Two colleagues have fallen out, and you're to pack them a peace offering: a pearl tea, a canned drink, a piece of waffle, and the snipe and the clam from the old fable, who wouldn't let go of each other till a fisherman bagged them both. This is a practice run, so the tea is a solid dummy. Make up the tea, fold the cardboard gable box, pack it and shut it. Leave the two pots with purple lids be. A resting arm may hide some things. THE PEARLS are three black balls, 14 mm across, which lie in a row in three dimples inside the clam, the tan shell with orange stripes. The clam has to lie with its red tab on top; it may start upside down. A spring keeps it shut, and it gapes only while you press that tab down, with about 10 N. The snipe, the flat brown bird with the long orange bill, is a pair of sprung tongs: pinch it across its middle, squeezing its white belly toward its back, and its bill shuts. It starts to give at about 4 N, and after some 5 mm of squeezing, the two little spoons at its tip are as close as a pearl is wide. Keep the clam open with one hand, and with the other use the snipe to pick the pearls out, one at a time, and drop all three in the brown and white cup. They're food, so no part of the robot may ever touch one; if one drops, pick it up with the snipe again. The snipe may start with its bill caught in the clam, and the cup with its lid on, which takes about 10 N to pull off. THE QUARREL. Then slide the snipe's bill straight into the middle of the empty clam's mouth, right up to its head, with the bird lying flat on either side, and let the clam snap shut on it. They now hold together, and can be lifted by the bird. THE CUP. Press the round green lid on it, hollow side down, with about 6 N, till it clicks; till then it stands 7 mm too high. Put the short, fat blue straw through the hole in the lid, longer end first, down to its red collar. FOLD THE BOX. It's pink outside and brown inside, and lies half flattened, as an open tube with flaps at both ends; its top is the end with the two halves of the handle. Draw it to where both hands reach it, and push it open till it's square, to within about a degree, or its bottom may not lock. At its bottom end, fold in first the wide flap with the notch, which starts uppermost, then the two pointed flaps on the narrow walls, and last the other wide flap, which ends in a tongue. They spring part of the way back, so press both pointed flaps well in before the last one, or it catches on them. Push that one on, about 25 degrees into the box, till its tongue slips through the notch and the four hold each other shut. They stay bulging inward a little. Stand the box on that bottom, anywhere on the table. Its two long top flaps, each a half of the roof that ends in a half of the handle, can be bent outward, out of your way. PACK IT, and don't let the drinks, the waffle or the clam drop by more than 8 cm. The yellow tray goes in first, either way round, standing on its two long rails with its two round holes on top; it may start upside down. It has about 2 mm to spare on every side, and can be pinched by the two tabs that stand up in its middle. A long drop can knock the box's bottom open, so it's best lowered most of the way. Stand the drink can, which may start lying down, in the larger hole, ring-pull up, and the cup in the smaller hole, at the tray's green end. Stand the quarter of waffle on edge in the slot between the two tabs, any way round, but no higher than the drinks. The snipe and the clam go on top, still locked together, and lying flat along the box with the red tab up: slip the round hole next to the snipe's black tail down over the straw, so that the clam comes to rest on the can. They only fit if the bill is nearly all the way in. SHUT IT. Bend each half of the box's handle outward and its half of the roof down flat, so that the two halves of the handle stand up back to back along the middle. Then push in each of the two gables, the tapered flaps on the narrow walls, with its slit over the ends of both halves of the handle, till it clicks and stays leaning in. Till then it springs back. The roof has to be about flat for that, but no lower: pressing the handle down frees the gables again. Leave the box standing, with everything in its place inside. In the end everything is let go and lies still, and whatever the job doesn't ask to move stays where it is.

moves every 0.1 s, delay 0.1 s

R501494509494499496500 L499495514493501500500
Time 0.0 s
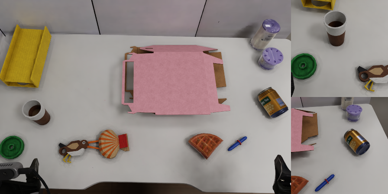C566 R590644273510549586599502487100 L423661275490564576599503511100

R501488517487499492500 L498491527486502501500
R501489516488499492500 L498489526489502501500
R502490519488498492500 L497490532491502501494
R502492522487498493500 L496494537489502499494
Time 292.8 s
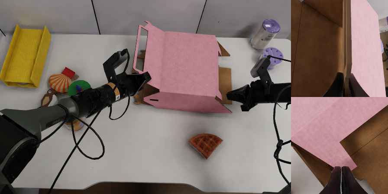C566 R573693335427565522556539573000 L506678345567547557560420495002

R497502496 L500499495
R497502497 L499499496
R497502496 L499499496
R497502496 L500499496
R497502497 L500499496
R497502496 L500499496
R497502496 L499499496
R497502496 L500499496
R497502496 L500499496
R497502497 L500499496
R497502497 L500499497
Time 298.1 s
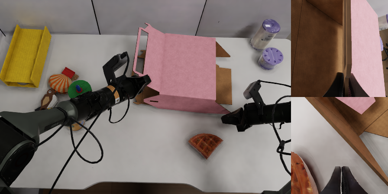C566 R570705318424564509553554565000 L506678343568547557560420494002

R503504500 L500499497
R503503500 L500499497
R503503500 L499499497
R502502500 L499499497
R502502500 L499499497
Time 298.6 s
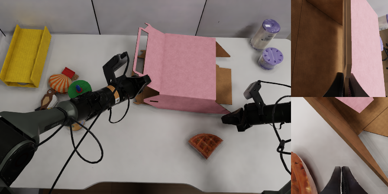C566 R571706318424564509553555565000 L506678343568547557560420494002

R502502500 L500499497
R502502500 L500499497
R502502499 L499499497
R502502499 L500499497
R501502499 L500499497
L500499497
L499499497
L499499497
R503501512499500502500 L499499497
R506500525500500503500 L499499497
R505499534500501504500 L500499497
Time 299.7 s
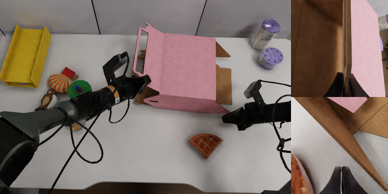C566 R572707321424564509554555564000 L506678343568547557560420494002

R502497535500501506500 L500499497
R492496533500502507500 L499499497
R483496532500502508500 L499499497
R473495529500503509500 L499499497
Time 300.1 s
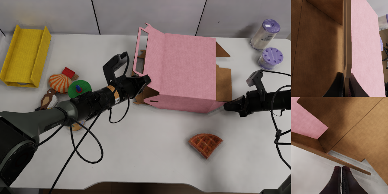C566 R574708331422562511553556564000 L506678343568547557560420494002

R468495525500503509500 L500499497
R466495517501503509500 L499499497
R467495511501503508500 L499499497
R469495506501503507500 L499499497
